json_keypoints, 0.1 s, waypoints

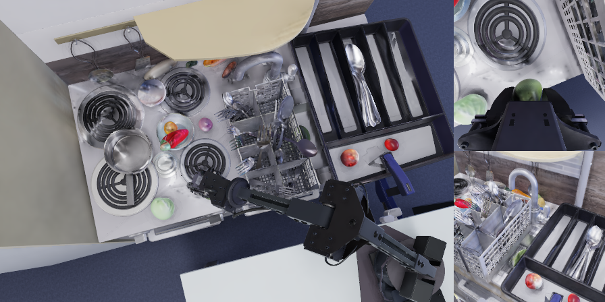R 248 300 75, 0 1 -100, -48 -88 -1, 36. Camera 148 301 995, 19 -6 -98, -30 -95 0
{"arm": {"points": [247.9, 299.3, 195.4, 261.3, 324.6, 75.6, 234.6, 275.8, 75.2]}}

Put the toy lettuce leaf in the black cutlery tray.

{"arm": {"points": [250.2, 299.6, 199.0, 254.3, 308.4, 79.0, 244.8, 290.8, 79.0]}}
